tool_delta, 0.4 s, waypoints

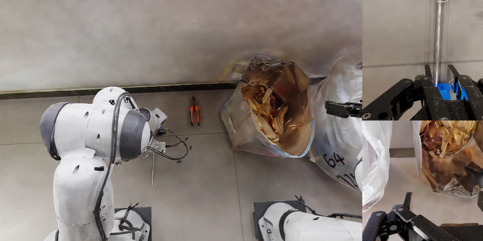R 436 582 199, -1 88 47, -100 1 -3, 87. L -137 1127 223, 1 100 0, -100 1 0, 27. Camera 1163, 0 97 26, 100 0 0

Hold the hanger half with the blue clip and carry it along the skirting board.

L499500522500500500501
